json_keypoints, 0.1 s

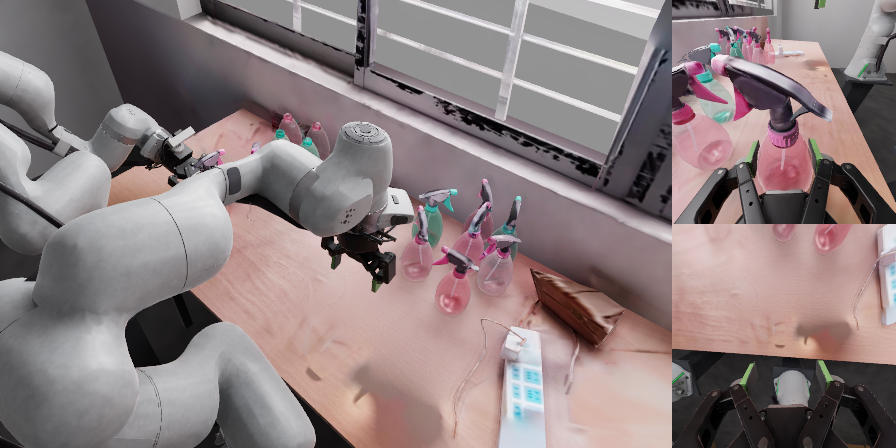R 310 -248 277, 0 0 -100, 13 -99 0, 87. L 359 323 109, 15 -92 -36, -98 -18 7, 71. Camera -140 -617 1049, 50 47 -73, 69 -73 0
{"right": {"points": [310.2, -249.1, 397.4, 303.3, -195.2, 277.6, 317.5, -301.8, 277.1]}, "left": {"points": [341.5, 433.2, 152.0, 314.1, 314.3, 111.9, 403.7, 331.1, 105.2]}}

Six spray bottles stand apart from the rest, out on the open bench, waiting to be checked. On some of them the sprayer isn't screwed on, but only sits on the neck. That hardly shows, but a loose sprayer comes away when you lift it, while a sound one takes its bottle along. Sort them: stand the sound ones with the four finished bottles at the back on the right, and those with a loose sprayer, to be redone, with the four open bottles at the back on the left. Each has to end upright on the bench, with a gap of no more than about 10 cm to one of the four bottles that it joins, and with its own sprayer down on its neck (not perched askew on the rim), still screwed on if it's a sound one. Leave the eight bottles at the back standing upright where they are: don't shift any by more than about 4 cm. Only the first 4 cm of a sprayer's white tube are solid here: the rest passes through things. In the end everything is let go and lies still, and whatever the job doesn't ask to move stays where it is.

{"right": {"points": [310.1, -249.1, 397.5, 303.3, -195.3, 277.7, 317.5, -301.9, 277.3]}, "left": {"points": [391.8, 515.4, 155.4, 386.5, 400.0, 114.3, 436.7, 408.9, 114.4]}}
